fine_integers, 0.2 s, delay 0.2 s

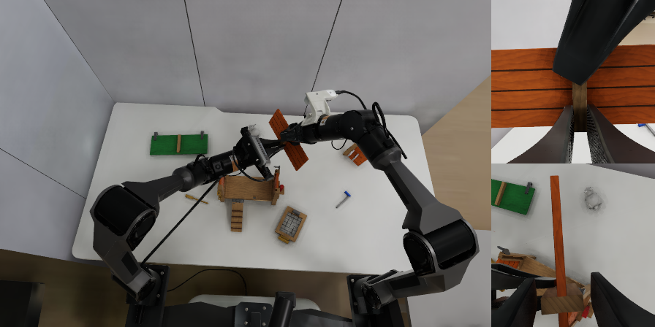R 375 -77 285, 34 50 -79, 43 -84 -34, 39. L 357 -47 247, 45 -88 -17, -89 -45 -3, 10. Camera -32 36 968, 42 1 -91, 4 -100 1
37455,-7655,28480,-25659,-4842,-6251,3923,35733,-4738,24710,16914,-10656,14539,967

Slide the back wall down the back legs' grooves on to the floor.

37262,-7567,28283,-25650,-5020,-6202,3940,35740,-4742,24710,16915,-10659,14549,0
